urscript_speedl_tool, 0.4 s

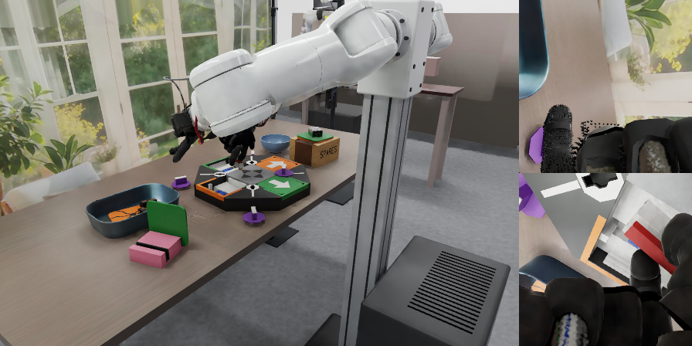R -75 449 1188, 9 100 -2, 79 -6 61, 13, tips -2 -143 191, 6 -149 181, 0 -131 118, 8 -123 102, 20 -127 101. L -245 348 1010, -68 69 -26, -30 7 95, 59, tips -50 124 192, -31 192 192, -19 132 96, -3 134 89, 8 132 78. Camera 550, 0 38 92, 100 0 0

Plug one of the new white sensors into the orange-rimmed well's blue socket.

speedl(in_tool([-0.010, -0.026, 0.016, 0.06, 0.10, -0.18]), a=5) # right
rq_move(255) # right
set_thumb([0.000, 0.000, 0.000]) # right
set_index([0.000, 0.000, 0.000]) # right
set_middle([0.000, 0.000, 0.000]) # right
set_ring([0.000, 0.000, 0.000]) # right
set_little([0.000, 0.000, 0.000]) # right
speedl(in_tool([-0.001, 0.000, 0.000, 0.00, 0.00, 0.01]), a=5) # left
rq_move(82) # left
set_thumb([0.000, 0.000, 0.000]) # left
set_index([0.000, 0.000, 0.000]) # left
set_middle([0.000, 0.000, 0.000]) # left
set_ring([0.000, 0.000, 0.000]) # left
set_little([0.000, 0.000, 0.000]) # left
